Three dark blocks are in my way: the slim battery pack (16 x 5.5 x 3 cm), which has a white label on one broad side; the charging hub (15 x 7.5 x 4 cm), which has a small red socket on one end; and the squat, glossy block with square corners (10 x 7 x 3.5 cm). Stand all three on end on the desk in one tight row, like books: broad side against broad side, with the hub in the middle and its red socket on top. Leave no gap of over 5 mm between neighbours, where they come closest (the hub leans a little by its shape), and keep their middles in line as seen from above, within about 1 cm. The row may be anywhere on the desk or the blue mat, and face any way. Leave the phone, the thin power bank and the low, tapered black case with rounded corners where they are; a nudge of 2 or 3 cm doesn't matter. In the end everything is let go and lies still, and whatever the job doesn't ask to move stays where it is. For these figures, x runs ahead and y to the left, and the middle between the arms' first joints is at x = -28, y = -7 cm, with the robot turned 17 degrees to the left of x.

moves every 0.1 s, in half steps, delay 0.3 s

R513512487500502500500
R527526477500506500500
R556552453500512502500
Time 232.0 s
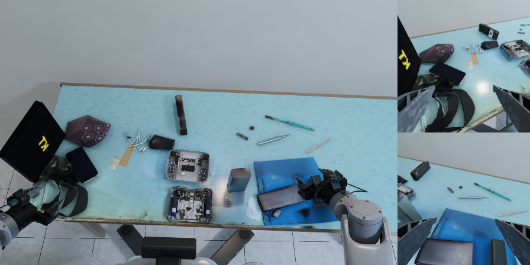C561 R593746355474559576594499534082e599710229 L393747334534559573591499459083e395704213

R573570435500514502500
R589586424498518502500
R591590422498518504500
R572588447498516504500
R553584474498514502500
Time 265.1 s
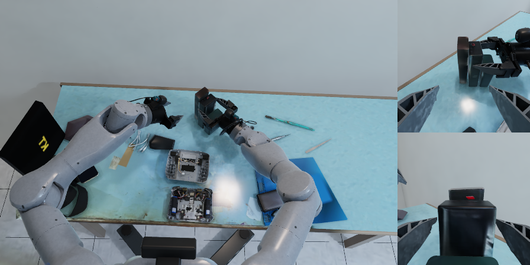C561 R511764433431503573573505569082e575716326 L484752416558561554568500427071e396716322

R521508477
R542502460
R556496447
R567486443
R569478439
R560478447
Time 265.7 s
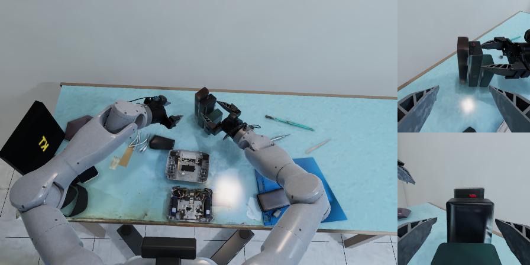C561 R515763427431503572572505569082e580714323 L484752416558561554568500427071e396716322

R550480458
R537488470
R527496479
R513504487
R506508494
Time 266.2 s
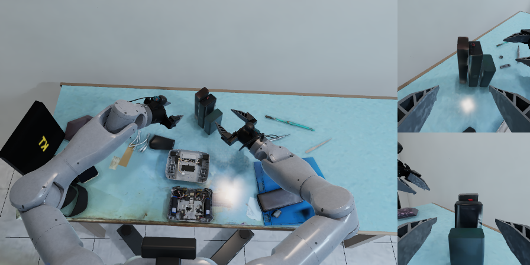C561 R528757414431503572572505569082e593706312 L484752416558561554568500427071e396716322

R502510496
R502510496
R502510496
R500508496
R500504498
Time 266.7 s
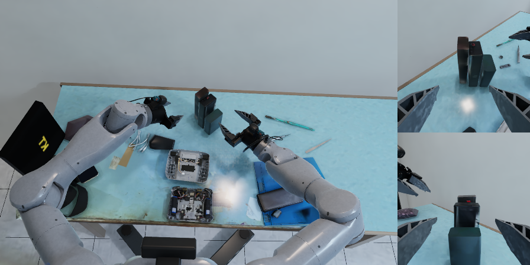C561 R530756413431503573573505568082e595705309 L484752416558561554568500427071e396716322

hold
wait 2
R498512502498500496500
R496522502494500492500
R488540507487500485500
R484550509485500479500
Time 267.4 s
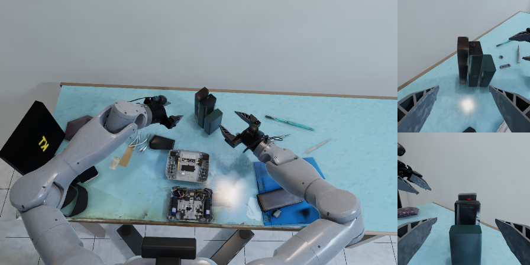C561 R530757412431504573573505568082e595705310 L484752416558561554568500427071e396716322

R475554515487498479500
R469556523487498483500
R461550530492498490500
R459542534
R463530530
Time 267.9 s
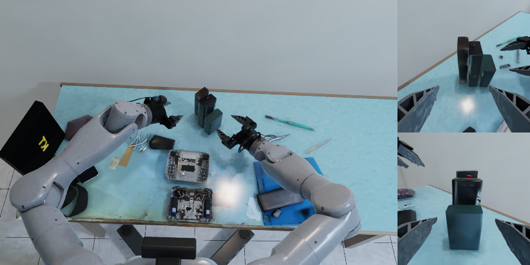C561 R527769415434523571573501568082e592704314 L484752416558561554568500427071e396716322

R467520524
R475512517
R481510513
R490506506
R494504502
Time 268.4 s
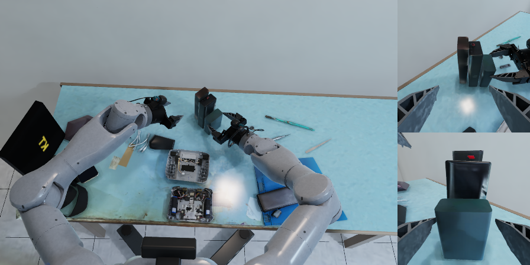C561 R520776423434526570573501568082e583709322 L484752416558561554568500427071e396716322

R498504500
R498502498
hold
hold
hold
